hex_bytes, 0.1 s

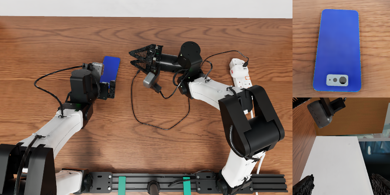R -38 560 334, -99 0 17, 0 -100 -1, 54. L -179 693 311, 11 67 73, 99 2 -17, 95. Camera 781, 0 95 33, 100 0 0

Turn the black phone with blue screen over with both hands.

8008008007F38008076CB8097FF7DD80B80E80A000
